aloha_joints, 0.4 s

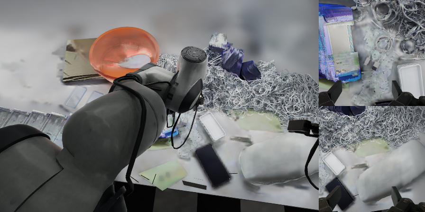R joints 15 -47 -20 -154 -21 126 18, 399 -361 345, 33 -6 -94, -17 -99 0, 88. L joints -49 24 18 -111 -13 133 -47, 529 -23 131, 1 -3 -100, 40 -91 3, 88. Camera 152 30 898, 46 6 -89, 12 -99 0
[-0.853, 0.416, 0.319, -1.929, -0.219, 2.327, -0.826, 1.00, 0.257, -0.826, -0.352, -2.691, -0.374, 2.205, 0.321, 1.00]

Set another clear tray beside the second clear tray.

[-0.901, 0.539, 0.304, -1.740, -0.206, 2.235, -0.992, 0.99, 0.257, -0.826, -0.352, -2.691, -0.374, 2.205, 0.321, 0.99]
